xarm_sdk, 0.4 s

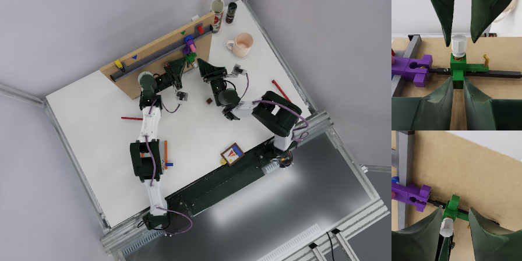R 484 -159 178, 96 -21 20, 12 -33 -94, 38. L 517 -93 181, -2 -100 0, 0 0 -100, 14. Camera 166 55 958, 10 -6 -99, -49 -87 1
right.set_servo_cartesian([483.6, -158.7, 178.1, -77.8, -16.6, -106.1])
right.set_gripper_position(371)
left.set_servo_cartesian([517.4, -92.9, 181.2, -90.2, -0.3, 179.1])
left.set_gripper_position(135)

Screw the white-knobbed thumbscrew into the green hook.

right.set_servo_cartesian([479.6, -136.1, 177.5, -77.0, -32.6, -98.0])
right.set_gripper_position(373)
left.set_servo_cartesian([514.0, -98.6, 179.4, -90.2, -0.3, 179.9])
left.set_gripper_position(0)
